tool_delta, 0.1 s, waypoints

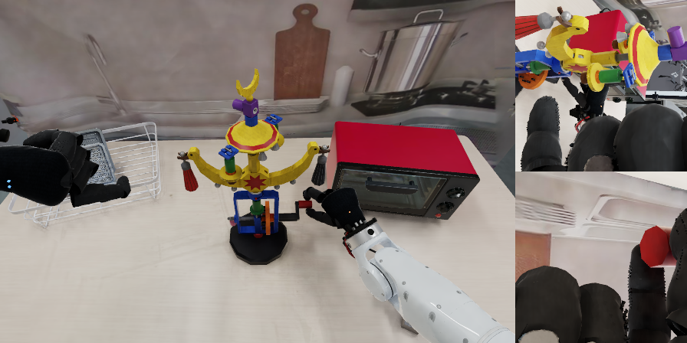R 105 582 437, -78 54 32, 0 51 -86, 14, tips 2 -142 190, 5 -167 184, -4 -127 90, 6 -125 86, 10 -127 69. L -250 305 298, 4 65 76, 100 4 -9, 50, tips -41 127 192, -32 186 187, -11 134 94, -1 132 80, 10 126 67. Camera 697, -2 72 69, 100 3 0

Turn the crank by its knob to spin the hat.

R510506508499501499486t500500500i500500500m500500500r500500500 L501500501500500500502t501500500i501499500r500500500
